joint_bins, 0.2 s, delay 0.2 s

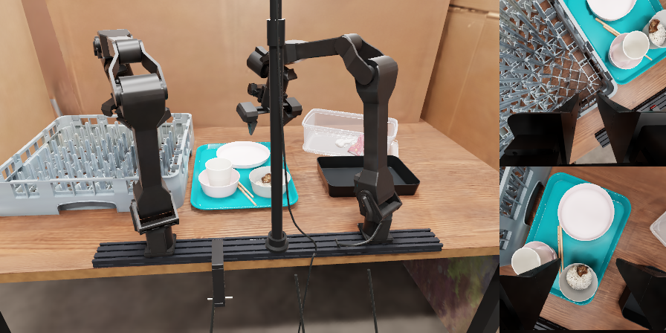R joints 35 101 87 -58 2 14, 327 -26 165, 27 15 -95, 37 -93 -4, 86. L joints 21 77 73 -77 13 56, 240 302 197, 21 -15 -96, -58 -81 0, 27. Camera -611 104 556, 87 -8 -48, -9 -100 0

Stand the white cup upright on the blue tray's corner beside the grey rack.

151 141 139 127 129 125 255 128 128 128 128 128 128 82
